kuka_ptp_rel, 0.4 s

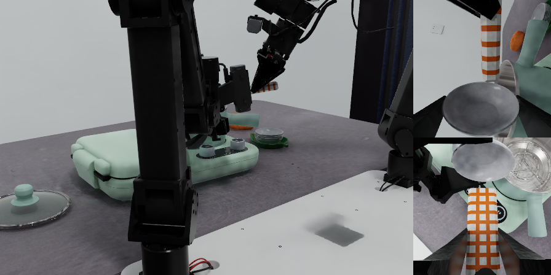R joints 47 74 73 -59 2 2, 221 -79 207, 35 34 -87, 70 -71 0, 33. L joints -50 87 27 60 -5 82, 284 -11 193, 69 -72 -2, -14 -11 -98, 78. Camera -440 593 361, 75 -61 -27, -63 -78 0

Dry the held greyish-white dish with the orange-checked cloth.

R: PTP_REL {A1 -0.12, A2 0.11, A3 0.08, A4 0.03, A5 -0.04, A6 -0.07}
R: GRIP(21.3)
L: GRIP(65.1)
